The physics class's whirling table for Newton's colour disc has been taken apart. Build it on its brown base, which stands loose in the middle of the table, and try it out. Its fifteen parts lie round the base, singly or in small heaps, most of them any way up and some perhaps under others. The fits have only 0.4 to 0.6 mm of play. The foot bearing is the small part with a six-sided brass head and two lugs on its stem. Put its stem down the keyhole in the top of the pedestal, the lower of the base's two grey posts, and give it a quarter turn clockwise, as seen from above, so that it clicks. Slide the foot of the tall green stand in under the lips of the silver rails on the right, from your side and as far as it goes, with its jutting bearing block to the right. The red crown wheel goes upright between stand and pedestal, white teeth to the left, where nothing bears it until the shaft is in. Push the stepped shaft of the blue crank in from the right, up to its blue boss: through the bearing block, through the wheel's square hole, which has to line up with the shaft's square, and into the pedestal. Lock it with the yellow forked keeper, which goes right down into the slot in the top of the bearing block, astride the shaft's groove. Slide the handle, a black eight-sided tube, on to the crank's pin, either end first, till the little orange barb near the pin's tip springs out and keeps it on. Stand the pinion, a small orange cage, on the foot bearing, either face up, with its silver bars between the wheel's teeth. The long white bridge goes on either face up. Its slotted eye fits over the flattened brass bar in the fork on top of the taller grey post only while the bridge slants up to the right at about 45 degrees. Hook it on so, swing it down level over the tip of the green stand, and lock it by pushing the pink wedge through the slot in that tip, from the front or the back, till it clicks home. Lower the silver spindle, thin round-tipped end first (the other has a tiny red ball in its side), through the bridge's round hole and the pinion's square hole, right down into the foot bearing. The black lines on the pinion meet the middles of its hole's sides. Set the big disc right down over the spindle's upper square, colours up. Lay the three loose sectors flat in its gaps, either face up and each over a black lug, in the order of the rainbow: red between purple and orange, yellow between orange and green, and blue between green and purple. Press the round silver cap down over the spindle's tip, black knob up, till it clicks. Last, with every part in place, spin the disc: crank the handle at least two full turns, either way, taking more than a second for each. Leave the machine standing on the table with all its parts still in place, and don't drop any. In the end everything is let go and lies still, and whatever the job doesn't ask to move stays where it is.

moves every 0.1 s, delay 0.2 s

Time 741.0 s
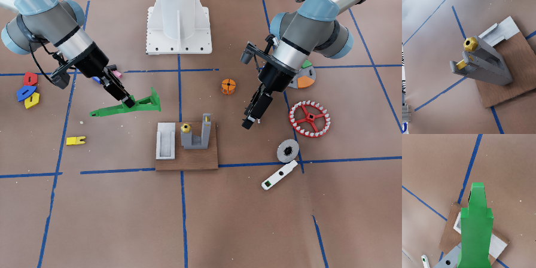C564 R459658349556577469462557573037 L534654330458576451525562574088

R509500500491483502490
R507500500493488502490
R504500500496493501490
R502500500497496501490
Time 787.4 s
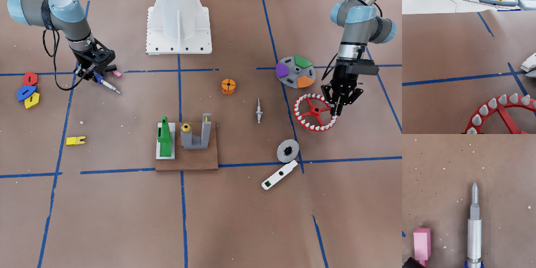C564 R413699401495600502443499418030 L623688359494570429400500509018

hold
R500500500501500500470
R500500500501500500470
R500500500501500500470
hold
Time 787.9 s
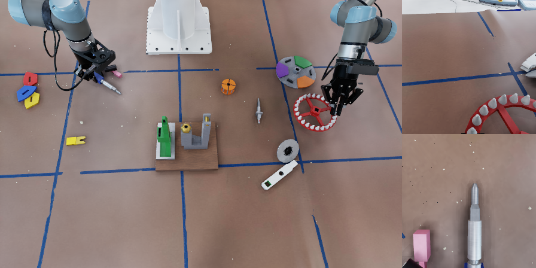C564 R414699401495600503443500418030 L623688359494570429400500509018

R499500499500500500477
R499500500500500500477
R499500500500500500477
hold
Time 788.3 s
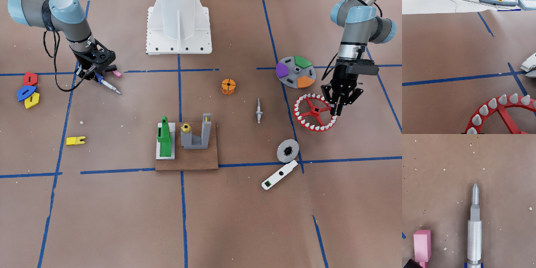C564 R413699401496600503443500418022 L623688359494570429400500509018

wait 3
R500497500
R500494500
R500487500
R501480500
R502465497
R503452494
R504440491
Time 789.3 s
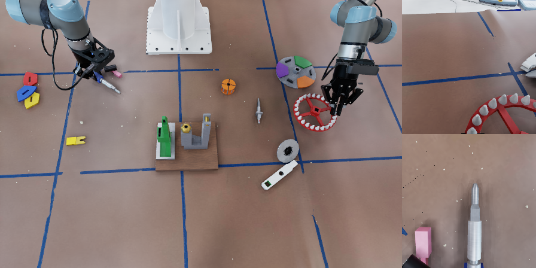C564 R413696400495600503443500418022 L623688359494570429400500509018

R505433489
R505447491
R504463494
R503478497
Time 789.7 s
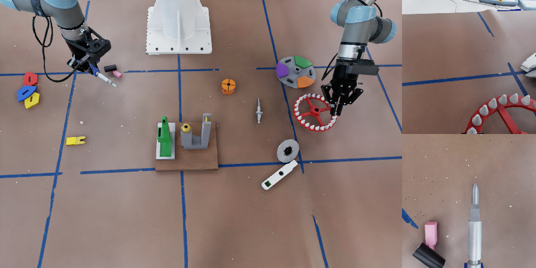C564 R414682398495600503443500418022 L623688359494570429400500509018

R502488499
R502494499
R502497500
R502498500
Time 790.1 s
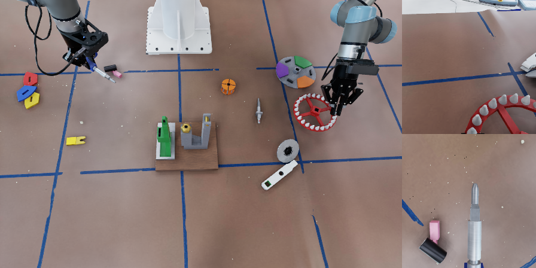C564 R414677398495600503443500418022 L623688359494570429400500509018

hold
hold
hold
hold
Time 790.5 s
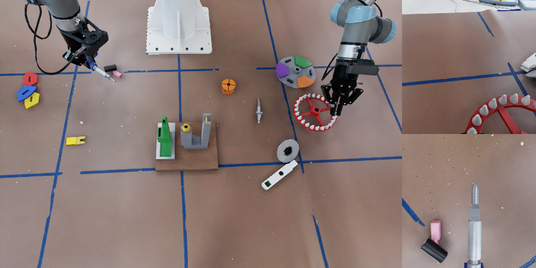C564 R415676398496600503443500418022 L623688359494570429400500509018

hold
R501503496498499500490
R504508486494496500490
R510515470489491500490
R517522451482486500490
R525526432475481500490
R533527416468477501490
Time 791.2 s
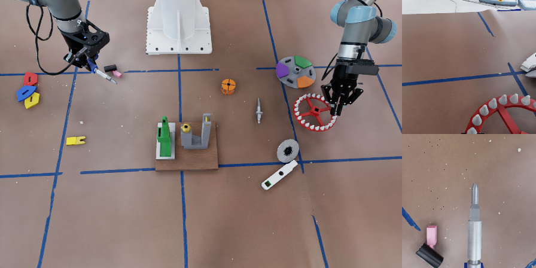C564 R416678393496600497447495415022 L623688359494570429400500509018

R539525404463474503490
R543518397458473505490
R545510395456473507490
R545500398454475509490
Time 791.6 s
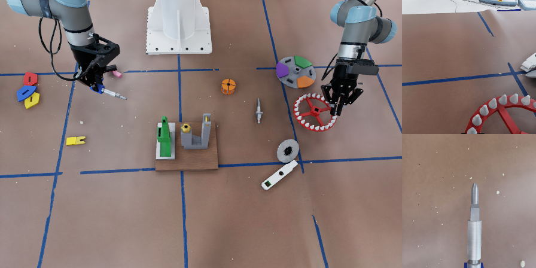C564 R424685372499595470464471411022 L623688359494570429400500509018

R544491405454477511490
R540483416456481512490
R535478429459485512490
R529476442464489511490
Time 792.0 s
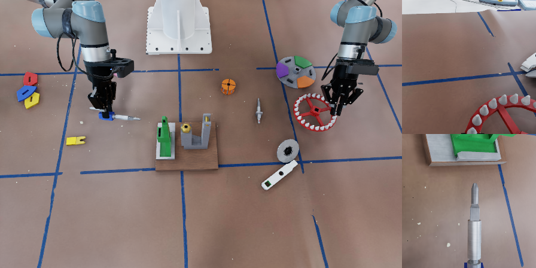C564 R436685348503577436485437424022 L623688359494570429400500509018

R522477456471492510490
R515482470479495508490
R509488482486497505490
R505493490492498503490
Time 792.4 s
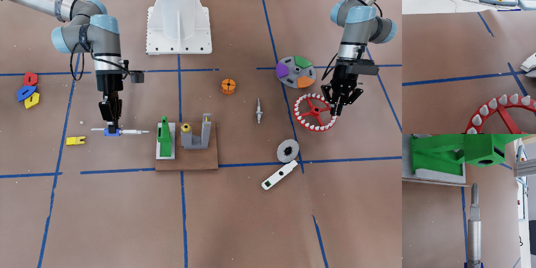C564 R443679333504554416499416446022 L623688359494570429400500509018

R502497495496499502490
R501499498
hold
hold
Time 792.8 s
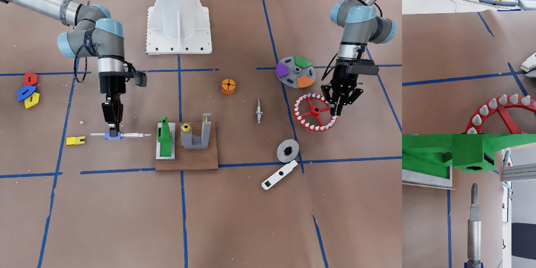C564 R444677332503550414501413450022 L623688359494570429400500509018

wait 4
L496500499501499502490
L485498496501498505490
L468496491502495510490
L448491486503492517490
L427486481505489523490
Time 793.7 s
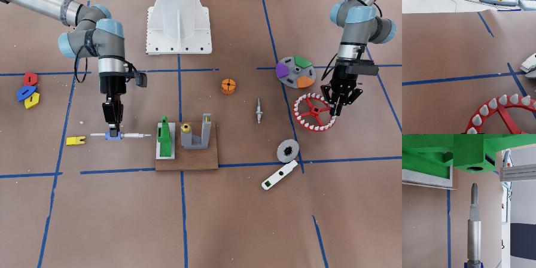C564 R444677332503550413501413450022 L621688358493570429400497508018

L408479478507486530490
L391470475509483535490
L379460474511481539490
L404466480509485531490
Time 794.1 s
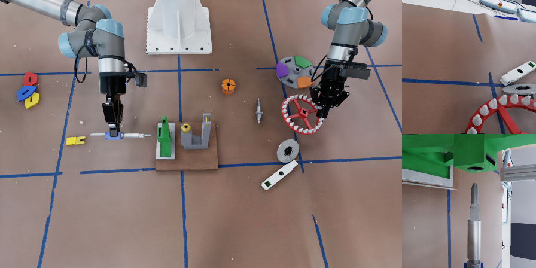C564 R444677332503550414501413450022 L599684352483571432404473495018

L399458481511485532490
L395449482513484534490
L384437483515483537490
L408448488512486530490
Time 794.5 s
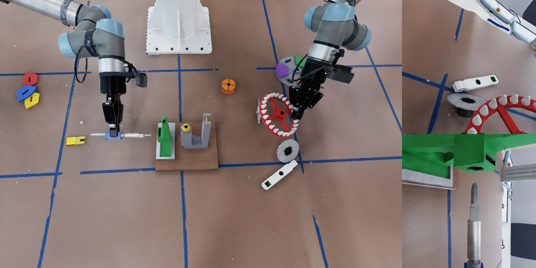C564 R444677332503550414501413450022 L574674347472571435417448479018

L406440490514486531490
L408435493515486531490
L405427495517486533490
L406422498518487533490
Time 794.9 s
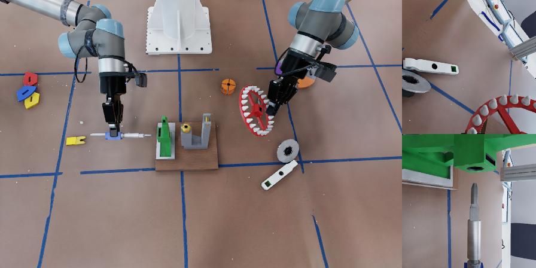C564 R444677332503550414501413450022 L553662344462569438434433465018

L414423501517488530490
L426429503516490526490
L441440504513492521490
L458455504510494515490
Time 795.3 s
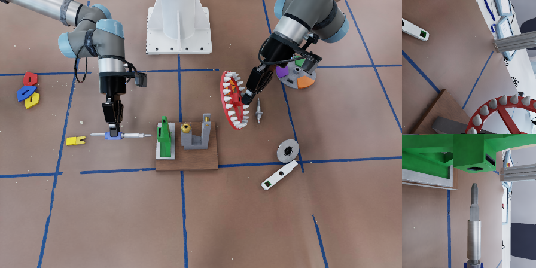C564 R444677332503550414501413450022 L531644344451566443458425449018

L474471503506496510490
L485483502504498506490
L493491501502499503490
L496496501
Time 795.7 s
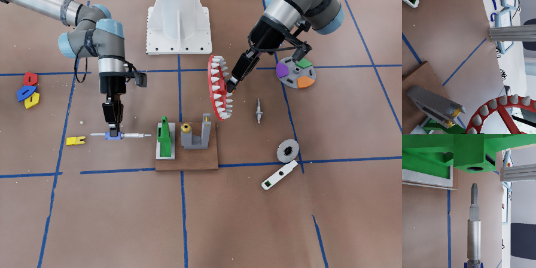C564 R444677332503550414501413450022 L521633344445564446470425441018

L498498501
hold
hold
hold
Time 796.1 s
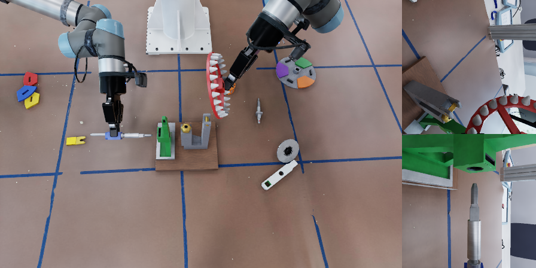C564 R444677332503550413501413450022 L519633345445563446472425440018

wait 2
L493506499502499502490
L474521497506497508490
L449541495511494515490
L424559497517492522490
L408569500521490526490
L406568505522491527490
L421556507519492522490
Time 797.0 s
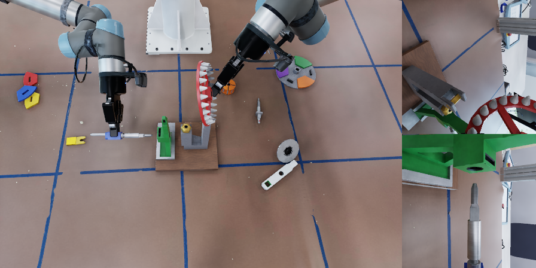C564 R444677332503550413501413450023 L504645343438560450487429430017

L445539507514495516490
L467523505508497509490
L483513503504498505490
L492507502502499502490
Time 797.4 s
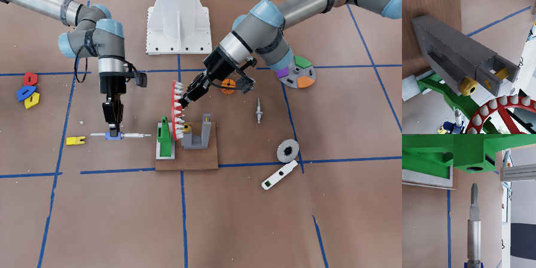C564 R444677332503550413501413450023 L489655345432557454501438422017

L496504501
L498502500
hold
hold
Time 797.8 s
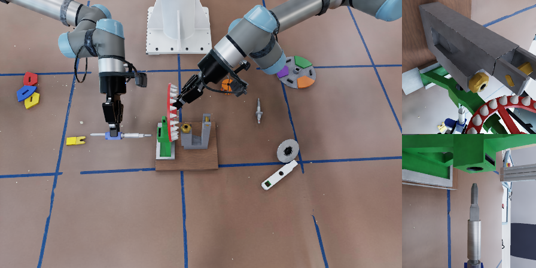C564 R444677332503550413501413450023 L487656345431556455503439421017

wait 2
L500509499
L498531498
L497560498501500501490
L498584499502500501490
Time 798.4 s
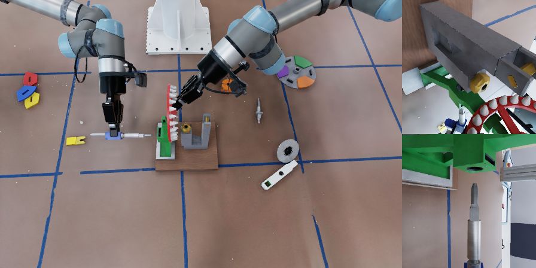C564 R444677332503550413501413450023 L487659345431556454503439421017

L501594502
L503583503502499501490
L503559504
L502536503
